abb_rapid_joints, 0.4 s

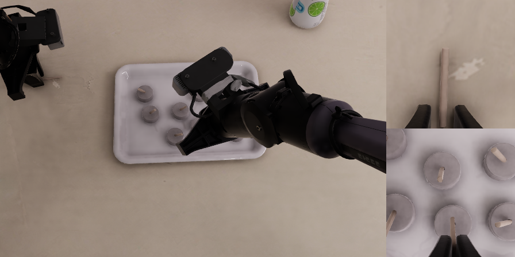R joints 41 111 -58 6 16 -6, 317 -29 66, 36 31 -88, 65 -76 -1, 2. L joints -1 124 -85 -11 55 85, 412 281 13, 1 -16 -99, -97 -22 3, 16. Camera 6 -1 696, 42 -1 -91, 4 -100 3
T_ROB_R: MoveAbsJ [41.3,110.7,-57.8,6.4,16.5,-6.2], vmax, fine, tool0;
T_ROB_R: g_MoveTo 2.5;
T_ROB_L: MoveAbsJ [-0.9,123.7,-84.5,-10.8,55.3,84.7], vmax, fine, tool0;
T_ROB_L: g_MoveTo 16.2;

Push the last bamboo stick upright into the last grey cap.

T_ROB_R: MoveAbsJ [41.4,111.7,-56.3,6.8,14.8,-6.5], vmax, fine, tool0;
T_ROB_R: g_MoveTo 0.0;
T_ROB_L: MoveAbsJ [-1.2,124.0,-84.0,-11.7,54.3,85.0], vmax, fine, tool0;
T_ROB_L: g_MoveTo 0.0;
